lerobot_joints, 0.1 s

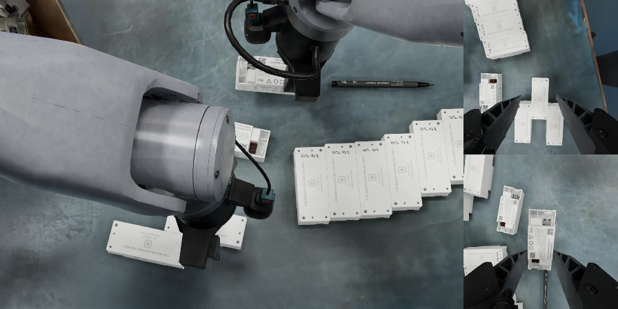R joints 4 -75 -47 -67 61 25 41, 466 -79 64, -1 12 -99, 100 -1 -1, 37. L joints -9 -73 46 -110 -72 38 -7, 284 15 67, 0 -14 -99, -98 17 -3, 60. Camera 109 -6 857, 30 0 -95, 0 -100 0
{"right_j1.pos": 4.0, "right_j2.pos": -74.8, "right_j3.pos": -47.1, "right_j4.pos": -67.0, "right_j5.pos": 60.6, "right_j6.pos": 25.2, "right_j7.pos": 40.8, "right_grip.pos": 47, "left_j1.pos": -9.4, "left_j2.pos": -72.9, "left_j3.pos": 45.7, "left_j4.pos": -109.7, "left_j5.pos": -72.3, "left_j6.pos": 38.2, "left_j7.pos": -7.2, "left_grip.pos": 76}

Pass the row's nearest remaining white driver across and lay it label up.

{"right_j1.pos": 3.3, "right_j2.pos": -78.9, "right_j3.pos": -48.1, "right_j4.pos": -64.7, "right_j5.pos": 60.2, "right_j6.pos": 28.7, "right_j7.pos": 41.5, "right_grip.pos": 31, "left_j1.pos": -9.3, "left_j2.pos": -77.1, "left_j3.pos": 45.3, "left_j4.pos": -107.3, "left_j5.pos": -73.8, "left_j6.pos": 42.0, "left_j7.pos": -8.6, "left_grip.pos": 76}
